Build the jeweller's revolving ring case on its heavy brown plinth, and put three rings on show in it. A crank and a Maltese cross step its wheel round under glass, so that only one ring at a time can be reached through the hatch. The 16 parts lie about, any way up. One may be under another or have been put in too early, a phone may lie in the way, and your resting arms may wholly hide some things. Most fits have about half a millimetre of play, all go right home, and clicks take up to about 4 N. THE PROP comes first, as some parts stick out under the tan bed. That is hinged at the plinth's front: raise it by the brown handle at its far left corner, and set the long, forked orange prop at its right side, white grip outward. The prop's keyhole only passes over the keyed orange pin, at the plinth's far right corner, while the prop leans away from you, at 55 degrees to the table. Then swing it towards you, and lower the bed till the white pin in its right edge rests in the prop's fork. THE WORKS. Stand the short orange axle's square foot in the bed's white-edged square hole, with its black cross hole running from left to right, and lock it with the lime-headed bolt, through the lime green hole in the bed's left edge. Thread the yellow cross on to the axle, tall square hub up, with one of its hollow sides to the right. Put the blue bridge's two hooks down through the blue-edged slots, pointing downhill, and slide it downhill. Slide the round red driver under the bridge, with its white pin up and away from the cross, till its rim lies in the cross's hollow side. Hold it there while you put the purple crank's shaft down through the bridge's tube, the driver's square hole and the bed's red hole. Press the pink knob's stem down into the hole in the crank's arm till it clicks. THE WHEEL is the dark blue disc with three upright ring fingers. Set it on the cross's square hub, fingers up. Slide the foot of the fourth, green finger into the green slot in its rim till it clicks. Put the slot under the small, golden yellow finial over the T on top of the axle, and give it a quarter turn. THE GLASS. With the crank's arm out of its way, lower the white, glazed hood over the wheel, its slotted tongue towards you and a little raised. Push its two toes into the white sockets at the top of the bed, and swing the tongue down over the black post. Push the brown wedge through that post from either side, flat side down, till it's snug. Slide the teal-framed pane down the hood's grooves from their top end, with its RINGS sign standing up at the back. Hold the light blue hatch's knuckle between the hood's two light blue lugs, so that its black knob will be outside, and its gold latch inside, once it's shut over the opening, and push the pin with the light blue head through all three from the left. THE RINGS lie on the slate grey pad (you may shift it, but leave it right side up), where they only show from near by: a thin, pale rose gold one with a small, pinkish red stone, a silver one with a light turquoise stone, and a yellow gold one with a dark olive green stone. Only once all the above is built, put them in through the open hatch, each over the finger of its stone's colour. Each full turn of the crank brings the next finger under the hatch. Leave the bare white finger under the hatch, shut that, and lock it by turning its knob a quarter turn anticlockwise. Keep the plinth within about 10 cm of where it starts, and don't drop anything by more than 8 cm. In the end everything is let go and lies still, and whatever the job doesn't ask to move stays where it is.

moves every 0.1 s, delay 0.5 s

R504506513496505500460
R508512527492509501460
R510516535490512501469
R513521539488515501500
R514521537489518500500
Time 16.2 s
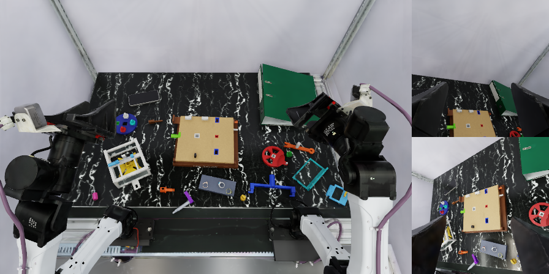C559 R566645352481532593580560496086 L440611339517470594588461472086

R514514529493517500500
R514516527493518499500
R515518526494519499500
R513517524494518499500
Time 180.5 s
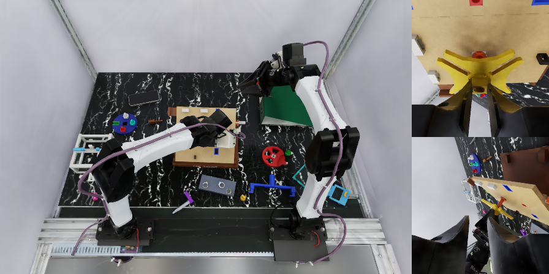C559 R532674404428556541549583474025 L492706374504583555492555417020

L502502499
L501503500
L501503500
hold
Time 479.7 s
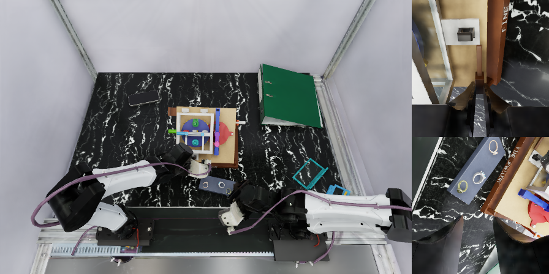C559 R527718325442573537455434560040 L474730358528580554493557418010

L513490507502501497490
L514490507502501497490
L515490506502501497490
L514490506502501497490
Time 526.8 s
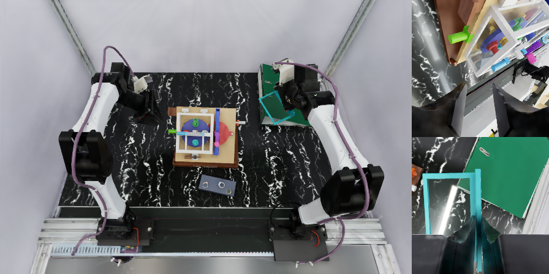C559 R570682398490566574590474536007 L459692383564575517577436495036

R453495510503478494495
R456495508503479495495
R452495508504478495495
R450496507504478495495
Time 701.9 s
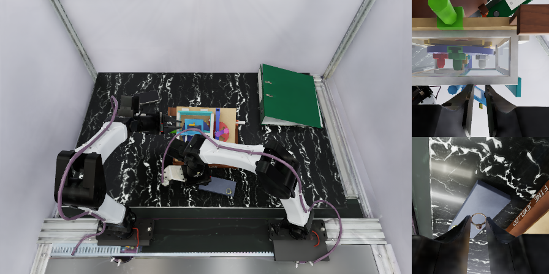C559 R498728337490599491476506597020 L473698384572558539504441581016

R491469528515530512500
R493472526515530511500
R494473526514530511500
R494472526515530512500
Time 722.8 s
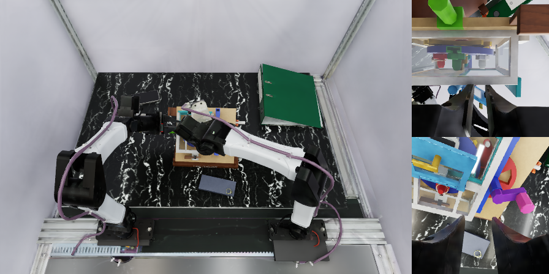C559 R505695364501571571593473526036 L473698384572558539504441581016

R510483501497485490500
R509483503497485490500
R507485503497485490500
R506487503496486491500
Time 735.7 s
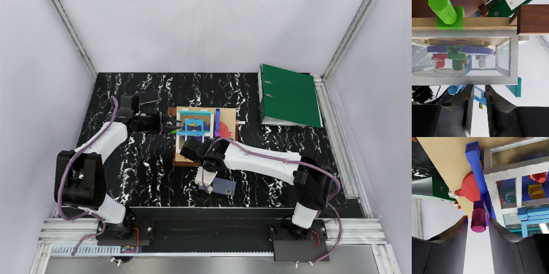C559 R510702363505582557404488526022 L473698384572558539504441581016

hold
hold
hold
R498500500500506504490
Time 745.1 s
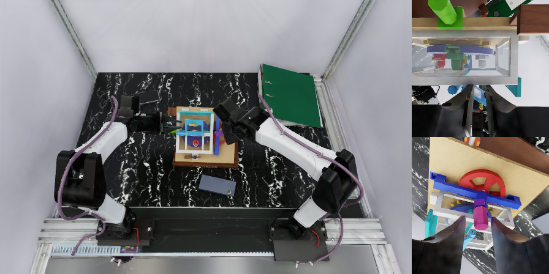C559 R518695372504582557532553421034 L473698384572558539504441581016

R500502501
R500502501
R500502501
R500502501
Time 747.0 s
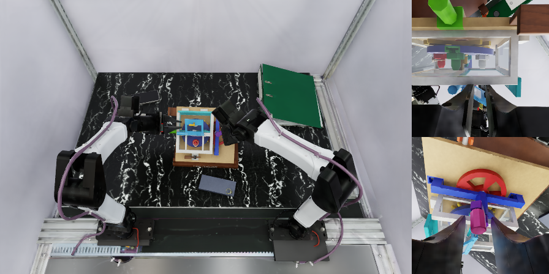C559 R517697372504583556523554419034 L473698384572558539504441581016

R501496499
hold
R500502500
R500502500
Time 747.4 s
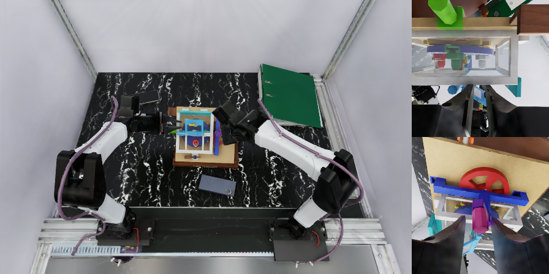C559 R516697372502582557518555419034 L473698384572558539504441581016

R500502500
R500502500
R500502500
R500502500
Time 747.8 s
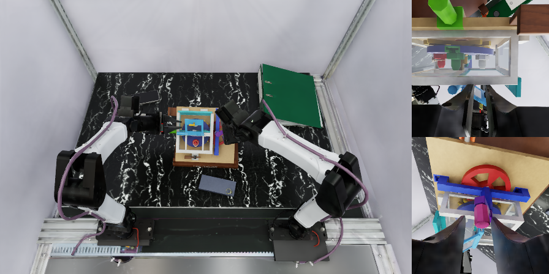C559 R517695372499582557516556419034 L473698384572558539504441581016

R500502500
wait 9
R501502499500500499476
R501502499500500499476
R500502499500500499481
R500501500500500499493
R500501500500500499493
R500501500500500499493
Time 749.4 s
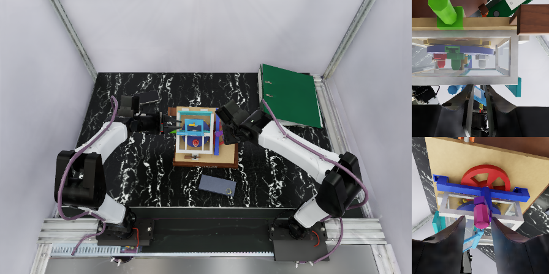C559 R517695372499582557516556419032 L473698384572558539504441581016

hold
hold
hold
hold
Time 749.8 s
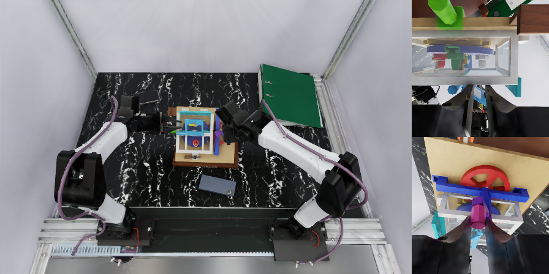C559 R517695372500582557516556419017 L473698384572558539504441581016

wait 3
R499501498500496494490
R499502496499492489490
R500502497499487486490
R502502497499484485490
R504503497498475480490
R503503496498468475490
R503503496497457468490
R503503496497450463490
R504503495497444459490
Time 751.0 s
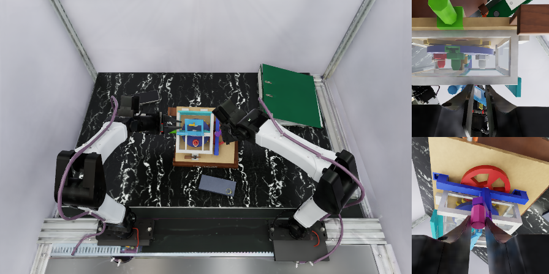C559 R516695372502582558524556420017 L473698384572558539504441581016

R505503495497441458490
R505503495497440456490
R505503496497439456490
R505503496497439455490
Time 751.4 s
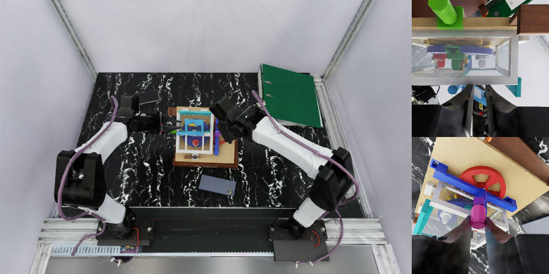C559 R516695372503581559556547432017 L473698384572558539504441581016

R505503497497439455490
R505503498497439456490
R504502498496439456490
R504502498496439456490
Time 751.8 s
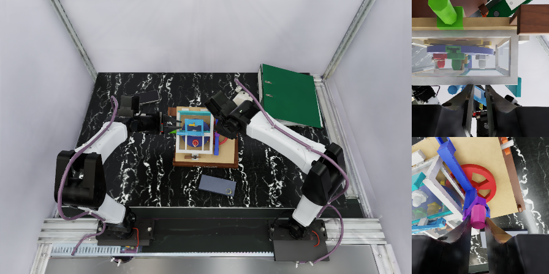C559 R517695372503581559594518471017 L473698384572558539504441581016

R502502498496439456490
R501502498496439457490
R501502499496439457490
R501503499496439457490
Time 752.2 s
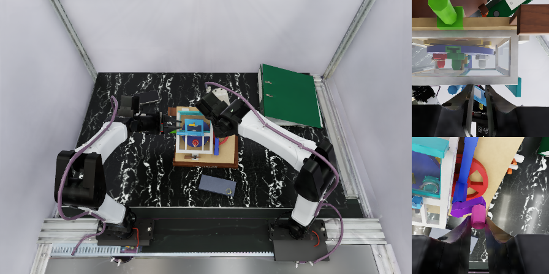C559 R518695372503580560594478525017 L473698384572558539504441581016

R499502499496439458490
R499502499496445463490
R497503498495451469490
R496503497495466480490
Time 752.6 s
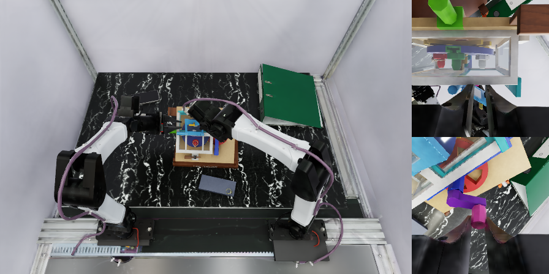C559 R518694372503580560552448567017 L473698384572558539504441581016

R496503497495478489490
R496503496496488496490
R496503496496492499490
R497504495496495501490
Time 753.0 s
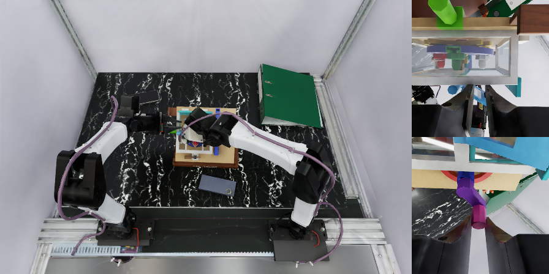C559 R518694373504579561488440579017 L473698384572558539504441581016

R497504495496496502490
R497504495496497503490
R497503496497498503490
R496502497497499503490
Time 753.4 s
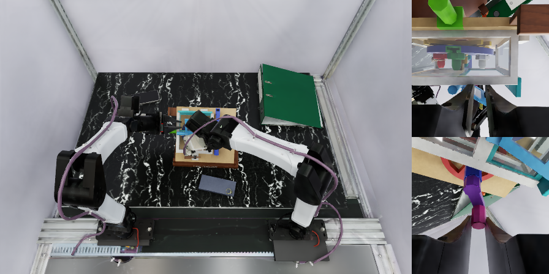C559 R518694373504580560464445575017 L473698384572558539504441581016

R496501498498499503490
R496501499498500503490
R497501499498500503490
R497501499
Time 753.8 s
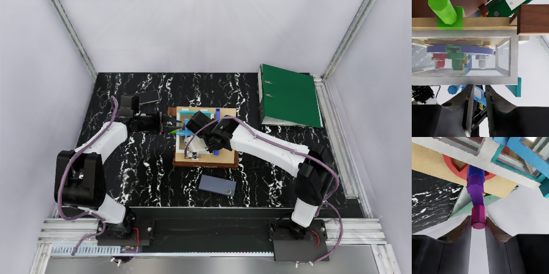C559 R518694373504580560461446575017 L473698384572558539504441581016

R497501499
R497501499
R497501499
R497501499
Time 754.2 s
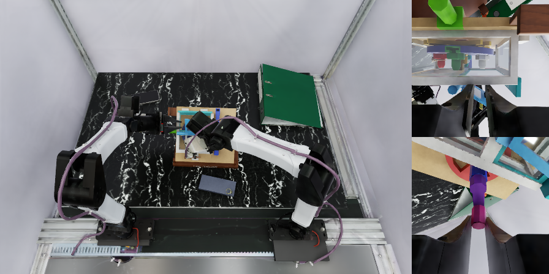C559 R518694372503581559460447575017 L473698384572558539504441581016

R497501500
R497501500
R497501500
R499501500
R502502501499501502490
R502502500500503503490
R502502500500504504490
R502503499501506504490
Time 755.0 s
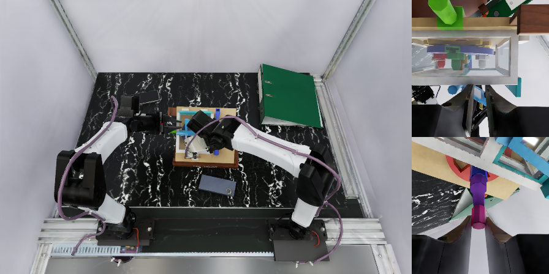C559 R518694372502581558461447575017 L473698384572558539504441581016

R502503499501508505490
R502503498501510507490
R502504497501512508490
R502504497501514509490
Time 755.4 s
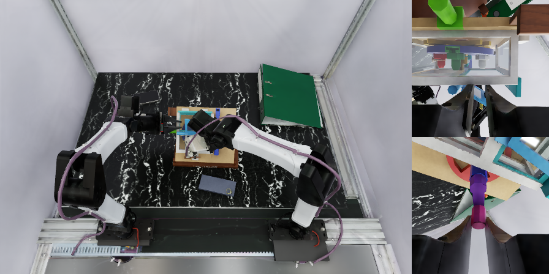C559 R519694372501582557462447576017 L473698384572558539504441581016

R502504496501516511490
R502505495501519513490
R502505494501521514490
R501506494502523515490
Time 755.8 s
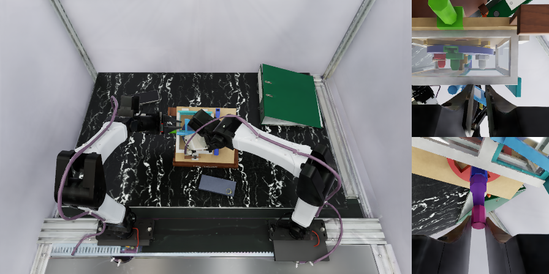C559 R519695372501582557470446578017 L473698384572558539504441581016

R501506494502524516490
R500505495502524516490
R500505495503524516490
R499505495503524516490
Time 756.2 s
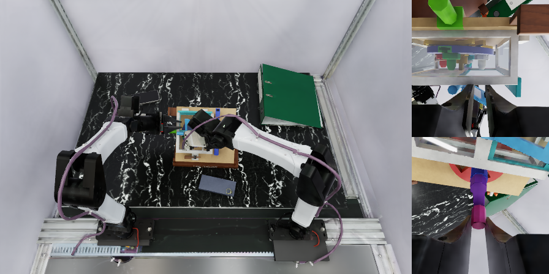C559 R519696370501582557486444581017 L473698384572558539504441581016

R499504497504525515490
R499502498505526515490
R500501500506526514490
R501500501507527513490
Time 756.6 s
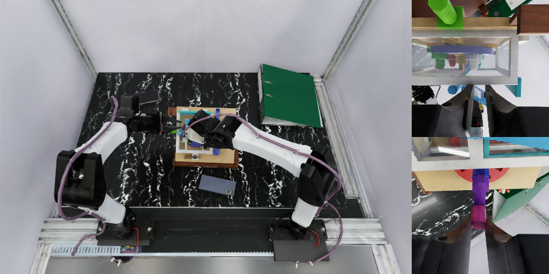C559 R519697368501583556511444582017 L473698384572558539504441581016

R502500502507527512490
R502500502507527512490
R503500502506527511490
R503500502506527511490
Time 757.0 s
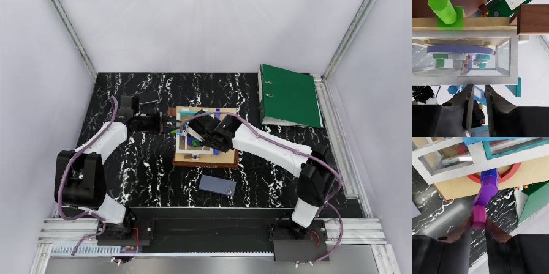C559 R518700365498585553537451579017 L473698384572558539504441581016

R503500502506527510490
R503500502506527510490
R503500502505527510490
R504500502505527510490
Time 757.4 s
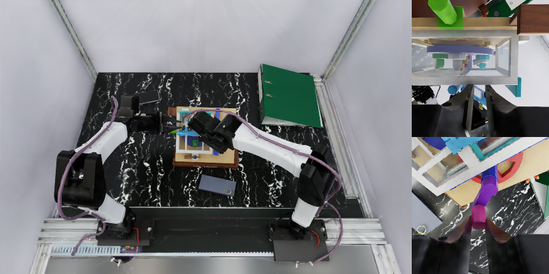C559 R516701363497584554560458568017 L473698384572558539504441581016

R504500502505527509490
R504500502505526509490
R505501502504526509490
R505501502504527509490
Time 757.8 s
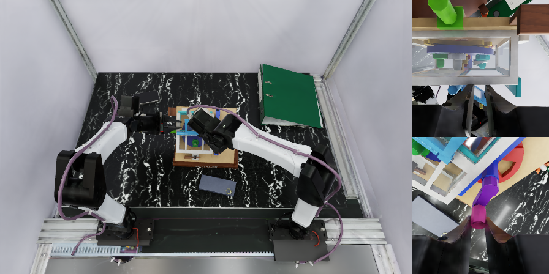C559 R514702362497584555579469553017 L473698384572558539504441581016

R505501502503527509490
R505501502503527509490
R505501502503526509490
R505501501502526509490
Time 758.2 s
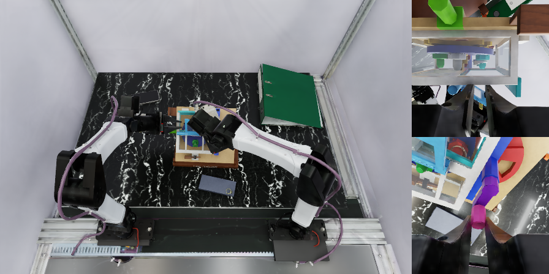C559 R511702361496583556592482533017 L473698384572558539504441581016

R505501501502526509490
R505501502502526509490
R505501501502526509490
R504501502501526509490
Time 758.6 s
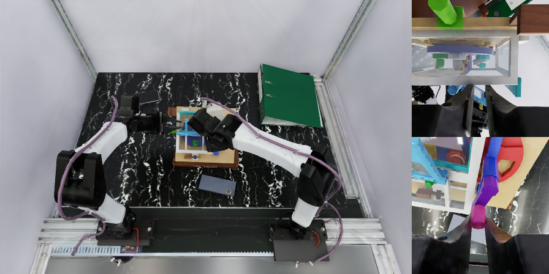C559 R509702361497582557599496512017 L473698384572558539504441581016

R504501502501526509490
R505501503501526509490
R504501503501526509490
R504500504501526510490
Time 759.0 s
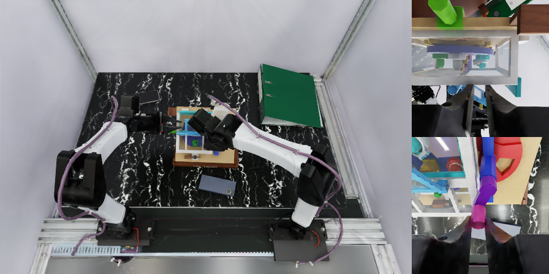C559 R507702362498582557599510490017 L473698384572558539504441581016

R504500504501525510490
R504500504501525509490
R504500505501525509490
R504499505501525510490
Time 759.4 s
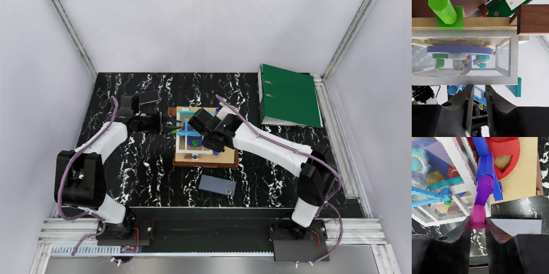C559 R505702362499582557592524468017 L473698384572558539504441581016

R503498506502525510490
R503499506502522509490
R504499506502520507490
R505499505502516504490
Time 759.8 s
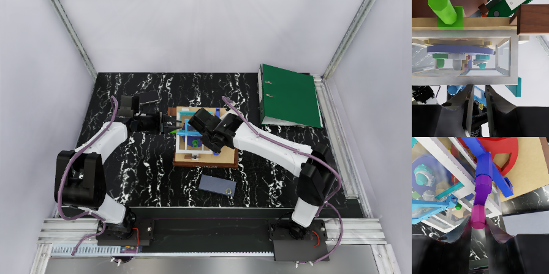C559 R503701363499582557579535449017 L473698384572558539504441581016

R506500504502513502490
R506500504502509499490
R506500504503506497490
R507500503503503496490
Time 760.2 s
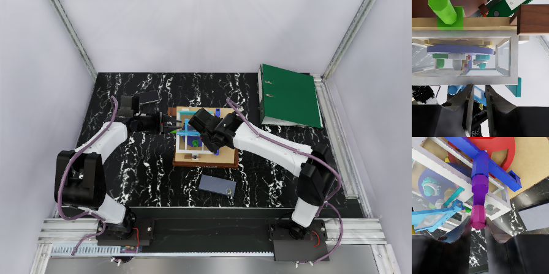C559 R502701364500583556561545434017 L473698384572558539504441581016

R507500503503502495490
R507500503503502495516
R507500503503501495516
R506500503503501495514
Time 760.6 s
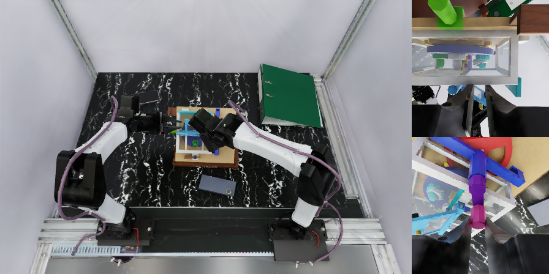C559 R501700365500583555550548428017 L473698384572558539504441581016

R508496505504502495500
R509494506505502496500
R508494506505502497500
R506495505504501498500
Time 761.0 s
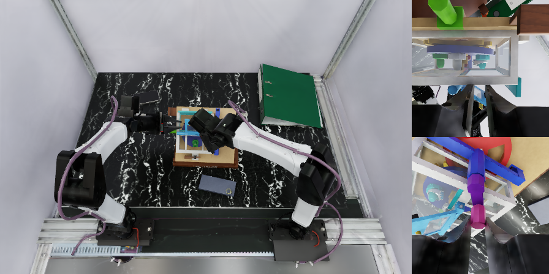C559 R501701364500584554549547427024 L473698384572558539504441581016

R505496504503501499500
R503497502
R502497501
R501498500
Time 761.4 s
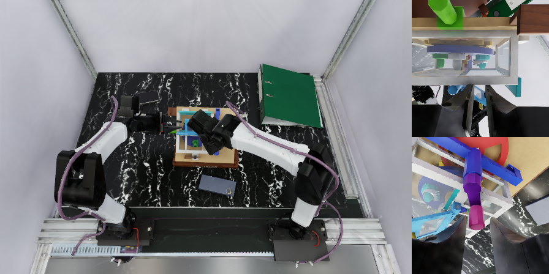C559 R501702364502584554550546427032 L473698384572558539504441581016

R500498499
R500498499
R500498499
hold
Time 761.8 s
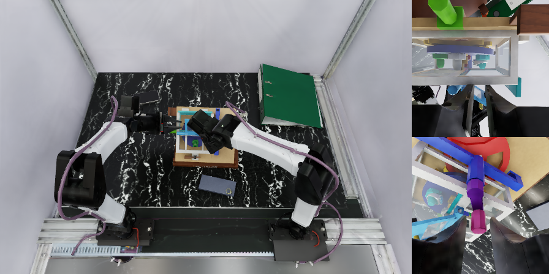C559 R502701365505582557550547427032 L473698384572558539504441581016

hold
hold
R499502499
R499502499
hold
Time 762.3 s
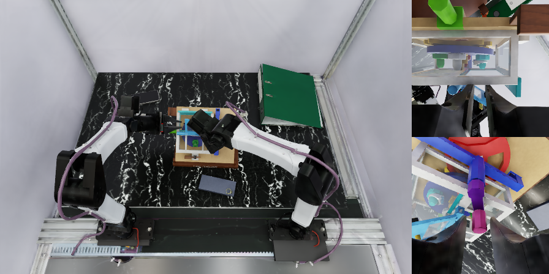C559 R502701365504582557550548428032 L473698384572558539504441581016

hold
hold
R498499500
hold
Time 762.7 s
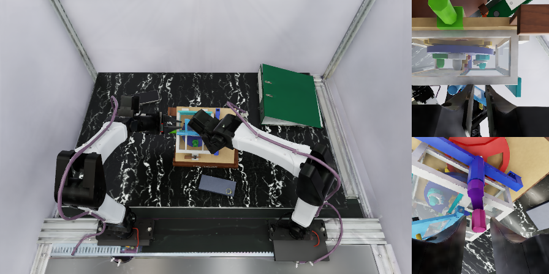C559 R503700365504582557550548428032 L473698384572558539504441581016

R499499499
R500499498500500499500
R501499498
R501497497
R501495495
R501491493
R502488491
R503482490
R503476489
R502477486499497498500
R502481483498492495500
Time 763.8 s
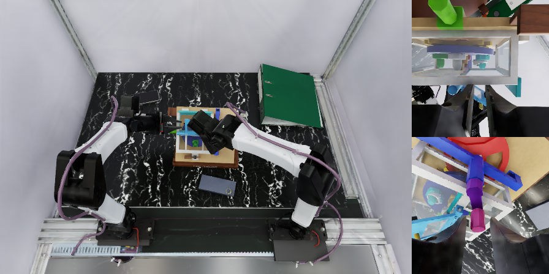C559 R503701365504582557550547428032 L473698384572558539504441581016

R503488482496486491500
R502494480494480489500
R501498479493476489500
R501500479493474488500
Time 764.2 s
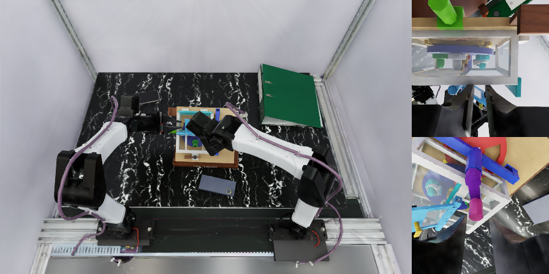C559 R502697362503582557552547429032 L473698384572558539504441581016

R501501478493473489509
R502500478493473489509
R503500479493472490506
R504500479493472490500
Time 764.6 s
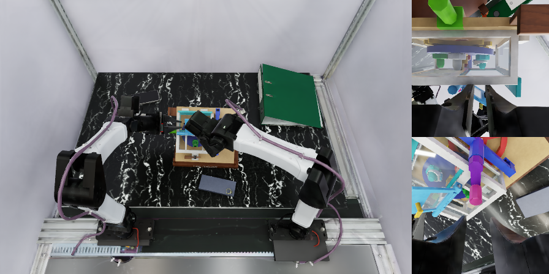C559 R502694358501583555562543434032 L473698384572558539504441581016

R504501480494472491500
R505502480494471491500
R506504480494471491500
R508507480494471490500
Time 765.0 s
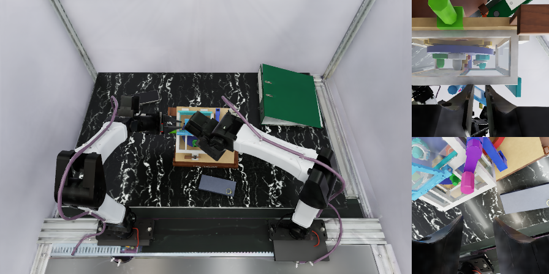C559 R502695353498586550580532449040 L473698384572558539504441581016

R508510481494471490500
R508510482494471490500
R508510482494471491500
R508510483495471492500
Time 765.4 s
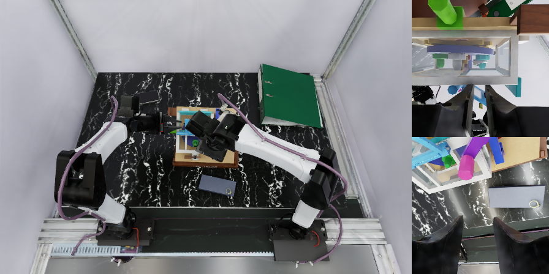C559 R503695349492589545592523470040 L473698384572558539504441581016

R509511483495471492500
R508511484495471493500
R506511486495471494500
R505512487496471495500
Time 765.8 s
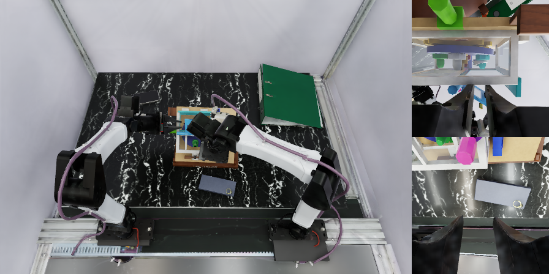C559 R505698345489592539599514494040 L473698384572558539504441581016

R505513488496471495500
R505513488496471496500
R504514489496470496500
R504515489496470496500
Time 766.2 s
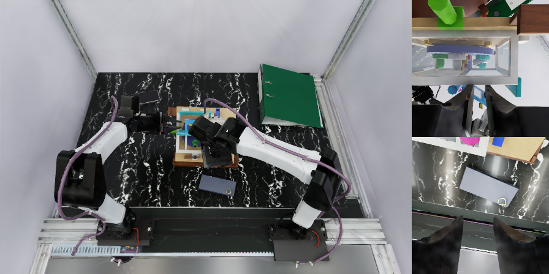C559 R508701341488594532598506519040 L473698384572558539504441581016

R504517489496470496500
R505519490495471496500
R505522489495471496500
R506524490495471496500
